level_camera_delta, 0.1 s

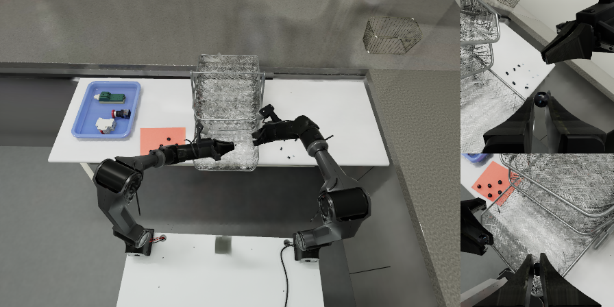R 95 775 502, -59 72 36, 70 24 67, 6. L 4 799 467, 94 19 27, 33 -56 -76, 14. Camera 978, 0 88 48, 100 0 0

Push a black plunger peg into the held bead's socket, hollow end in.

R430473502483480527495 L500500500500500500486
